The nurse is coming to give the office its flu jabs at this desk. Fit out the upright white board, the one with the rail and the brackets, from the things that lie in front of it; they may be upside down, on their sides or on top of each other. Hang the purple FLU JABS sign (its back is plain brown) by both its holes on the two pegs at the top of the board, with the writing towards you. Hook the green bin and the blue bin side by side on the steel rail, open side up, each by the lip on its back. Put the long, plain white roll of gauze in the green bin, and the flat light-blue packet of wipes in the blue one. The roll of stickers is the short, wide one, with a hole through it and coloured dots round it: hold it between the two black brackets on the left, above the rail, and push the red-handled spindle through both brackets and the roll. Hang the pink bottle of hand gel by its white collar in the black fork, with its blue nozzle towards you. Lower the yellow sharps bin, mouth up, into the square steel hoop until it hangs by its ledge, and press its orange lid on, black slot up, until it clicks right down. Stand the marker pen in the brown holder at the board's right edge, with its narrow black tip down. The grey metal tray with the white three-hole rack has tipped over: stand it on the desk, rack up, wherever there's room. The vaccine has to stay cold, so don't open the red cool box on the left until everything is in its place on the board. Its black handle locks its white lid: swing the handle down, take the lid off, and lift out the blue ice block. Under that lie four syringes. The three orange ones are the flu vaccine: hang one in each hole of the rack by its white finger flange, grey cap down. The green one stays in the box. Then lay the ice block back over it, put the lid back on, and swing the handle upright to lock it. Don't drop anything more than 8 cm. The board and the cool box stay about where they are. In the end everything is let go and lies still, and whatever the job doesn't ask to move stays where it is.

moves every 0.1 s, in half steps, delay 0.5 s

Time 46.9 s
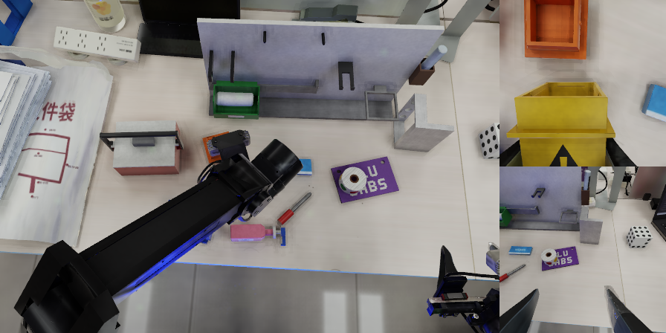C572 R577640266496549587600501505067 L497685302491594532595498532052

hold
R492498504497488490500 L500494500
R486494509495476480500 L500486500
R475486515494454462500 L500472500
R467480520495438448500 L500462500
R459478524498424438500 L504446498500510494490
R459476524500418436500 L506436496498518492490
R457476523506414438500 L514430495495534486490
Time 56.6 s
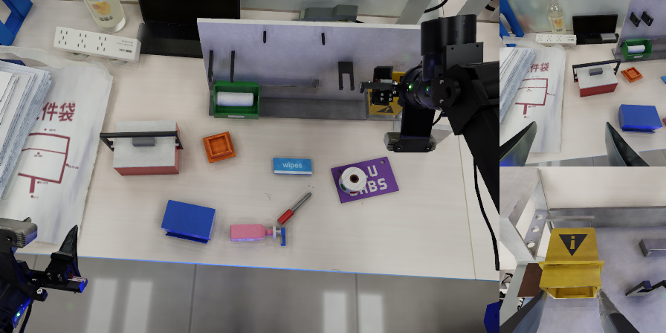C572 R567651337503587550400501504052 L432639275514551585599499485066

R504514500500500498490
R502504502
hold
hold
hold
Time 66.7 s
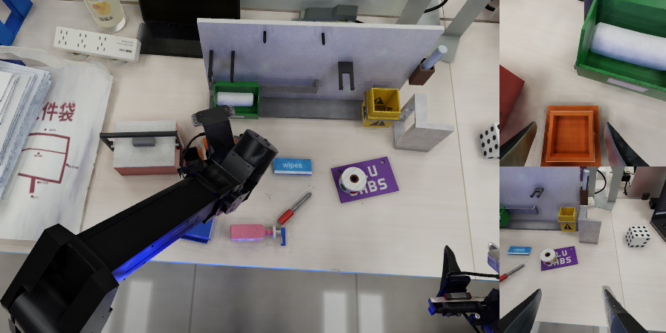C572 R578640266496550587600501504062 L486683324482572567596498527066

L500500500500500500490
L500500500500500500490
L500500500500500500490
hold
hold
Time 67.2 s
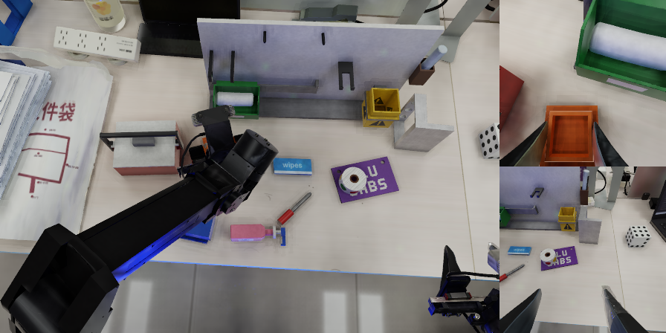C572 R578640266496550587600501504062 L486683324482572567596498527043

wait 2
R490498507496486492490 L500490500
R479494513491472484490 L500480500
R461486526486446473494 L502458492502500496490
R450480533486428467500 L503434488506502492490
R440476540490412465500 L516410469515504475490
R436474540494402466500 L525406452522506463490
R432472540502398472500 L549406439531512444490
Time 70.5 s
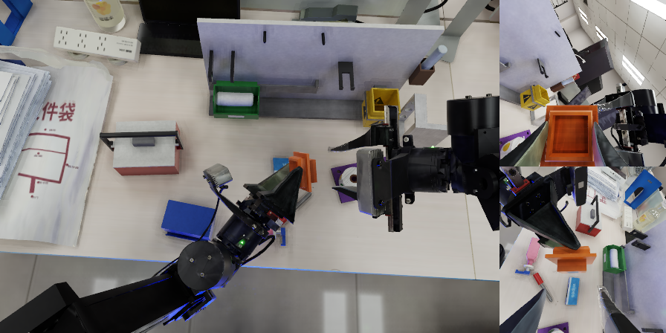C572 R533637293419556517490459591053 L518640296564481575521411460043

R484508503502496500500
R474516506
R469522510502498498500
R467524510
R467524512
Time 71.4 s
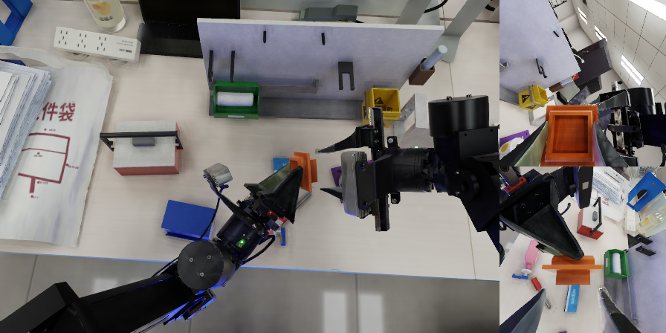C572 R527640294419556515488458590053 L518640296564481575520411460043

R498504502
R498504502
hold
hold
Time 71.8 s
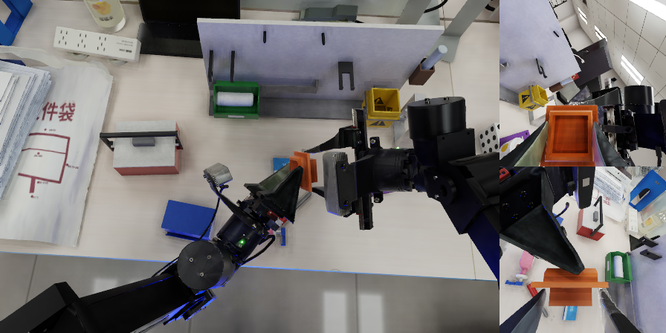C572 R524642295419556516488458590053 L518640296564481575520411460043

hold
hold
R500500500500500500469
R500500500500500500469
R500500500500500500482
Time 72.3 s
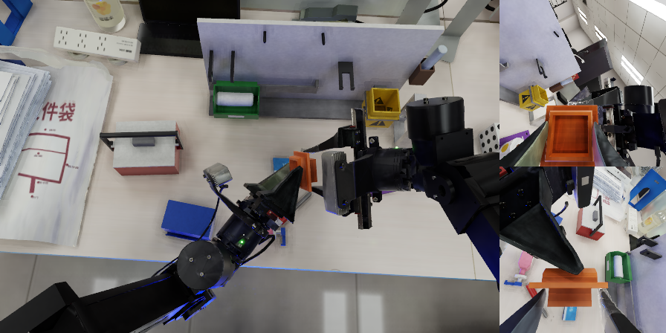C572 R524643295419556516488458590053 L518640296564481575520411460043

R500500500500500500489
R500500500500500500489
R500500500500500500489
hold
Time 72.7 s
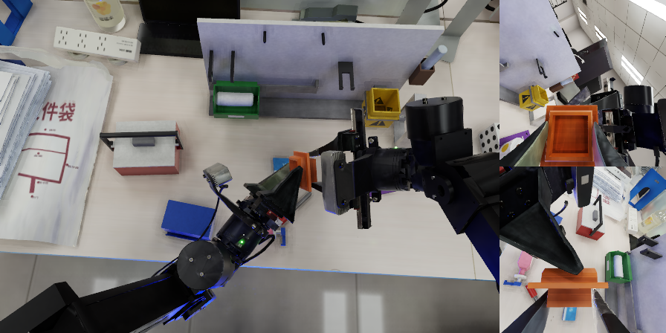C572 R524643295419556516488458590034 L518640296564481575520411460043

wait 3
L500500498500500500516
L500500498500500500516
L494502492500500500511
L487504487
R502498502 L474508471
R504498502504500498490 L466510460500498502500
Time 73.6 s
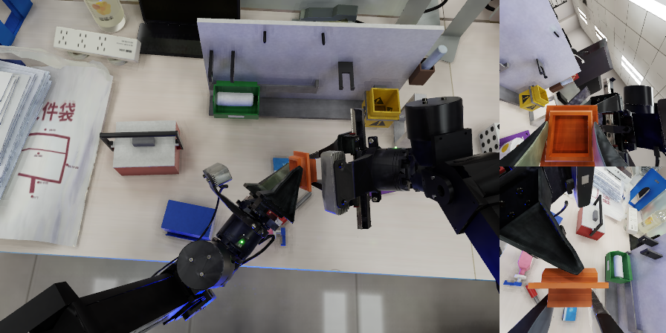C572 R524643295419556516488458590034 L518640296564481575520411460046

R519500513517496489490 L445510451503492512500
R531500522531494480490 L429508450505486522500
R548500539552490465490 L409506457508478538500
R561500551565486452490 L398512464507474552500
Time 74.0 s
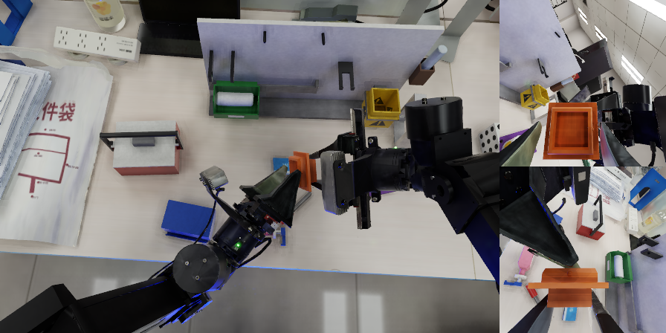C572 R524643295419556516488458590034 L516641293564482574520411460057

R572496558575480442490 L394518476506474560500
R576494562576478435490 L397524484502476564500
R578494566572476428490 L401526490498478566500
R578494568568476424490 L401528494494478566500
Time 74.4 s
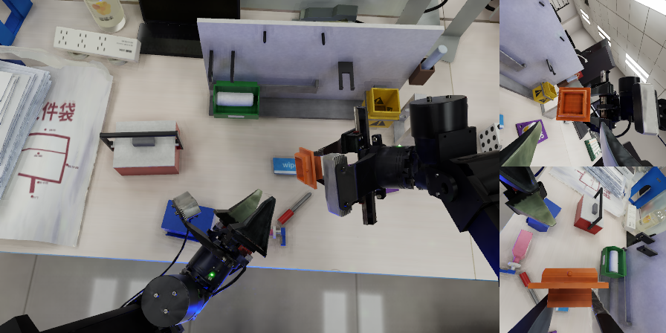C572 R528645298425562522480447582034 L503640283561486578532415459057

R580498569561476418490 L396532496490480567500
R582502573557476415490 L392528498488482567500
R581510575547478413490 L386522497484486567500
R579512576541480413490 L383522495480488567500
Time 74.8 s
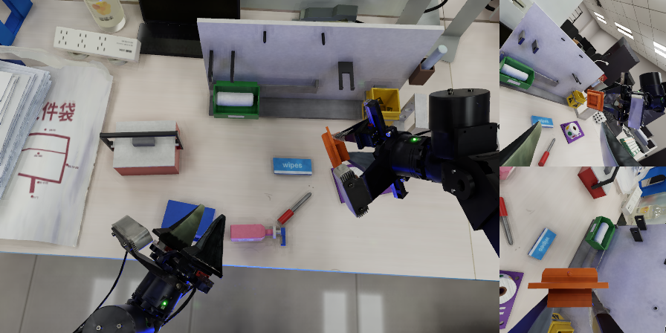C572 R542646309447573543447431550034 L484637278552500585562432462057

R566520572532486424490 L389522490477492559500
R558524569526488432490 L397520486477494553500
R541532558517492451490 L413516485477498545500
R531532550512496465490 L423512486478500539500
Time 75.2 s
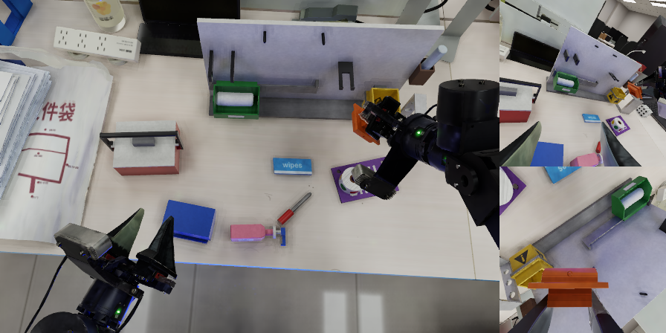C572 R556647322476574563412456518034 L463637278537519591587457474057

R518524539509498479490 L439512488482502529500
R514518531505500490490 L449510489483502523500
R509504521506502494490 L471508492487504515500
R509496516506502496490 L486506495490504509500
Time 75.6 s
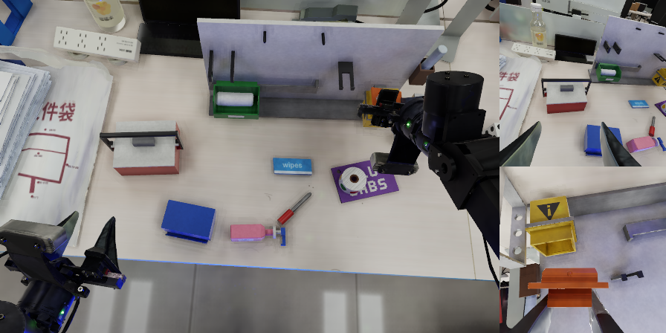C572 R565654334498570572400492505034 L443638277521539590597484484057

R507490512506502496490 L496506496494502504500
R506490508506502498490 L496506498
R506488508 L498504498
R506488506 L498504500
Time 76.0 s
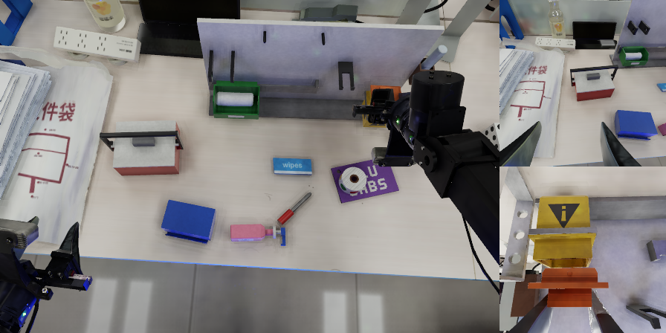C572 R567660338502569572400499503034 L432638275514549586599497486057

R506490504 L498504500
R508490506 L496504500
R506492504 L496502500
R504494502 L500502500
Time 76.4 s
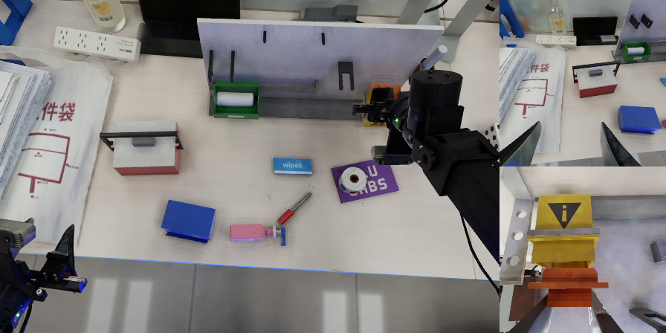C572 R567660339502568573400499503034 L432638275515550585599498485057

R502494502
R502496502
hold
hold
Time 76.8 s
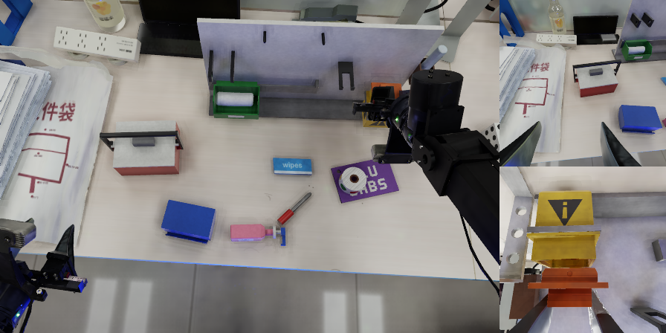C572 R567659340503567574400500504034 L432639275514551585599498485057

hold
hold
R500502502502500498490
R502506502506500496490
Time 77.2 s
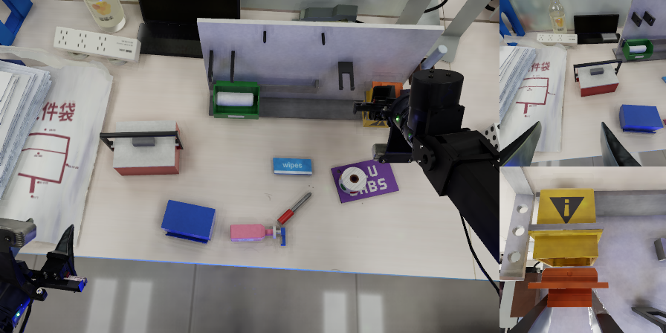C572 R568659340503567574400500504034 L432639275514551585599498485057

R504512502506500496490
R502518500
R500518500
R500524500
R500524498
R500522498
R499538488490500499490
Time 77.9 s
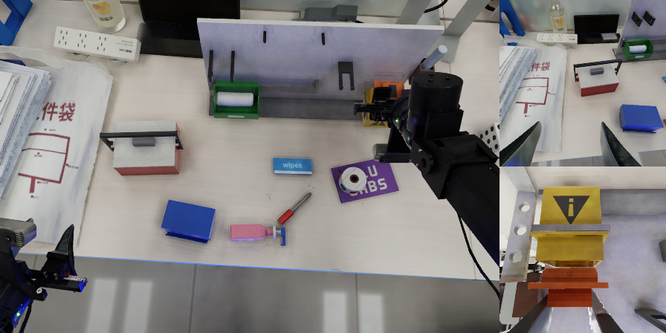C572 R568660340505564576400502504034 L432639275514551585599498485057

R501556478482500499490
R502570468476500497490
R502578460470498498490
R503582454468498498490
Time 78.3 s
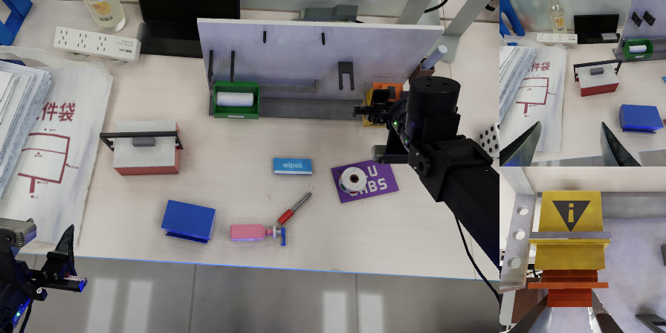C572 R568661340505564577400502504034 L432639275514551585599498485057

R501588450466498498490
R501586450466498498490
R501584452466498498490
R500554470478500497490
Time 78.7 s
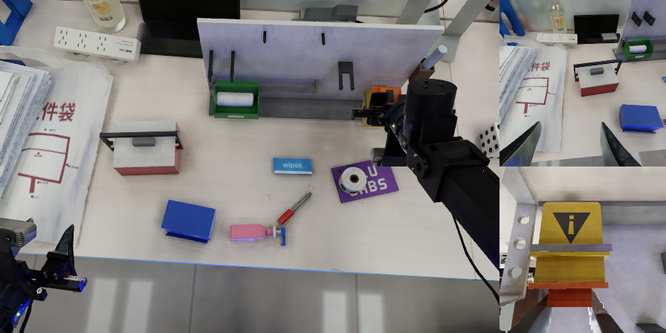C572 R568664340505565576400503504034 L432639275514551585599498485057

R499526486490500499490
R500512494496500500490
R500498502502500500490
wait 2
R500506498
R500506498
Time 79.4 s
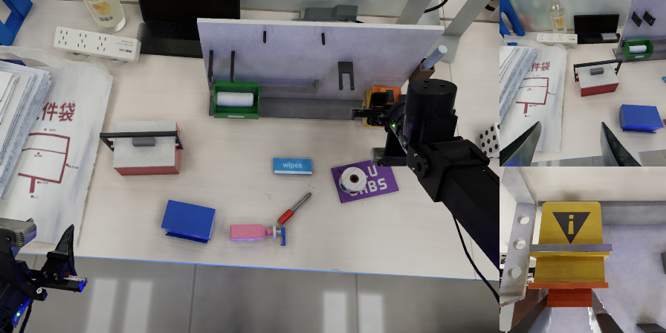C572 R568664340505565576400502504034 L432639275514551585599498485057

R500504498
hold
hold
R500504498
hold
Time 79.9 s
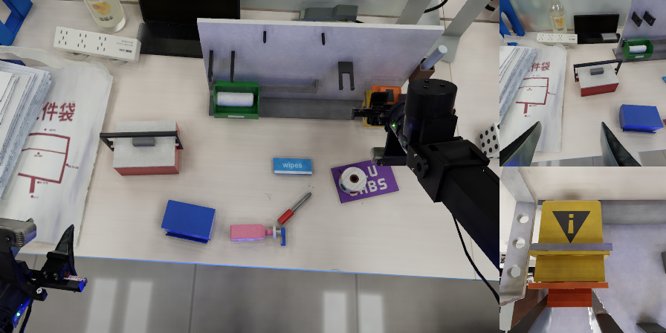C572 R568664340505565576400502504034 L432639275514551585599498485057

hold
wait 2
R500502498498500500517 L500500500500500500523
R502502498498500500517 L500500500500500500523
R500498494498500500513 L502502500496500496514
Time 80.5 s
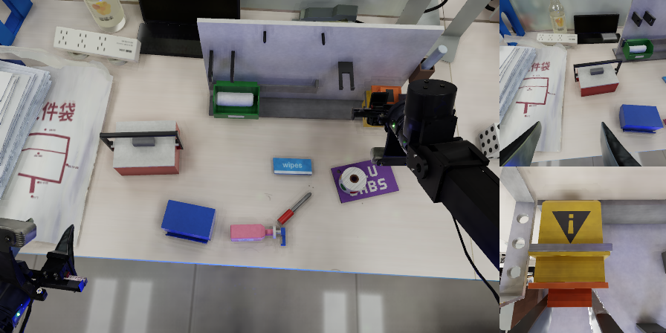C572 R568664340505564576400502504034 L432639275514551585599498485057

R498494492 L504504502494500492500
R497484478 L516510505483498479500
R496472470 L525516509476494467500
R495460456502504506500 L533520510465490456500
R497454448503510512500 L535522510459486450500
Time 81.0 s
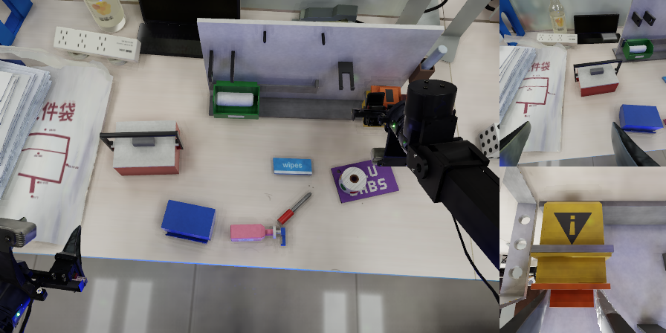C572 R569664340505565576400503505049 L432639275514552584599498485079

R500454436504524532500 L537522510455482451500
R504454428505536548500 L539522510453480453500
R506464424506548566500 L537522510451476455500
R506470424507556578500 L537522508449474457500
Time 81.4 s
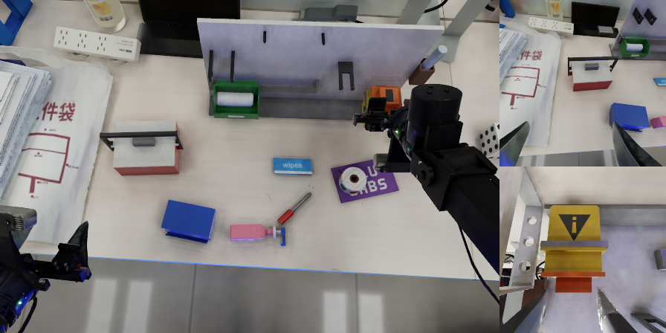C572 R568660334505565576400502505049 L435642277520561577597479491080

R508478427505560584500 L537522508448472459500
R508480431505560586500 L537522508448472461500
R508486433507560588500 L536522506446470465500
R508488435507560588500 L538522504444468469500
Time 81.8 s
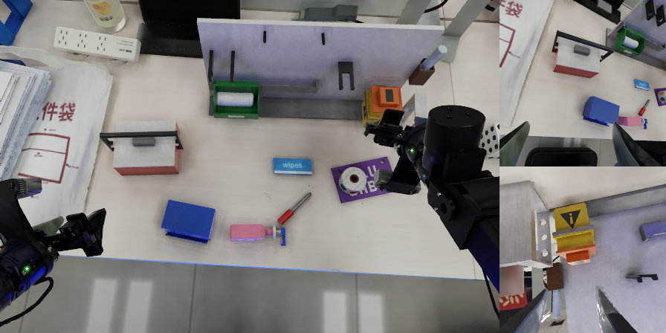C572 R569651320504564577405478524049 L441646280531574560587453513080

R510488437505558590500 L538524504442466473500
R510488437505558590500 L538526504440464475500
R508492437505556590500 L538528502441464479500
R508492437505556590500 L540528500441464481500
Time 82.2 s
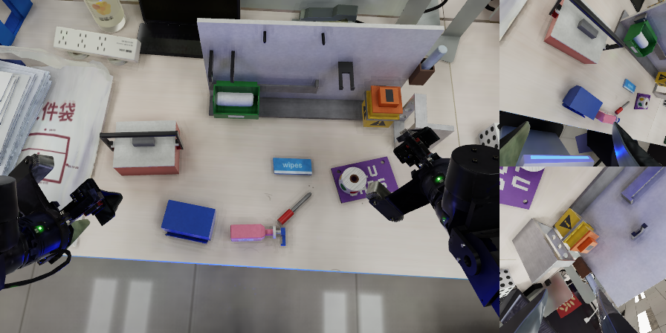C572 R571647306503562578442437552049 L447651283540582540570444545080

R508494439505554592500 L540530498445464485500
R508494439505554592500 L538532498447466489500
R508494439503554594500 L536534496451470493500
R508494439503552594500 L536536494456474495500
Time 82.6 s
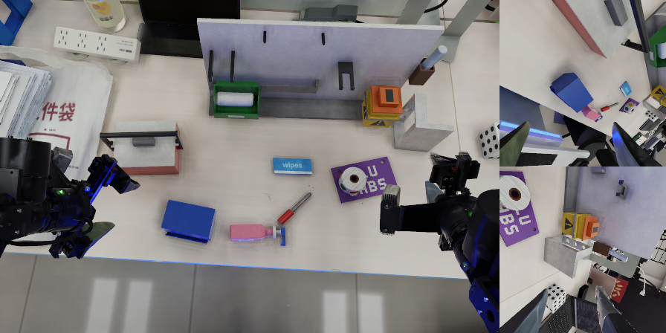C572 R574645293501559581502419559050 L453657286545587519549458576080

R508494439503550594500 L533536490466480496500
R506494440501548592500 L531536488474484498500
R505496448501542582500 L525530490486490497500
R501498454500536572500 L519528489490494497500
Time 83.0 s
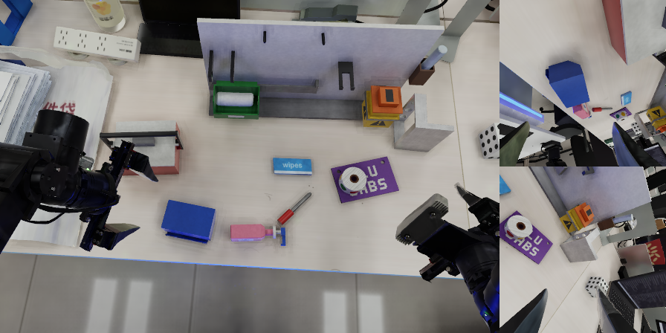C572 R576643281499555584562435544050 L460664287548588501530482594080

R498500470499524550500 L511516489494496498500
R497498484500514532500 L508510492
R496498496499504516500 L504504492
R496498500500500508500 L502502492
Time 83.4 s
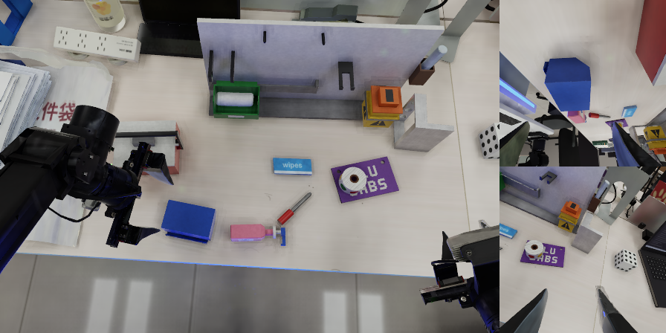C572 R578640270497550586596477516050 L466671287549587492520497598080

R494498502 L499502490
R496498502 L499502490
R496498502 L500500492
R496498502 L500500492
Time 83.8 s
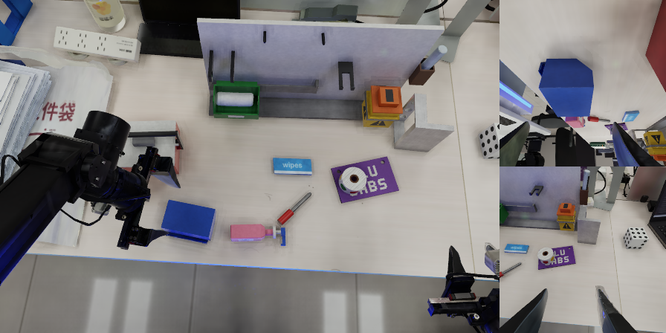C572 R578640266497550587600499504050 L467673287550587492519498598080

R498498502 L500500492
R498496502 L500500494
R498496502 L502500496
hold
hold
